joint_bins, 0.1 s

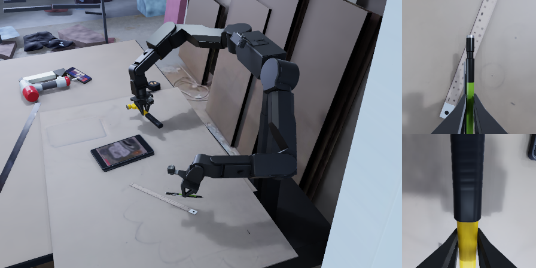R joints -81 44 110 -67 -20 64 5, 456 -322 67, -6 16 -99, 96 27 -2, 23. L joints 21 -41 -19 87 46 -19 -74, 452 323 58, 31 -18 -93, -52 -86 -1, 9. Camera 832 1541 1220, -28 -77 -56, -94 34 0

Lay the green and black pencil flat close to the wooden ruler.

128 127 130 139 138 128 113 0 131 129 120 131 127 136 130 0
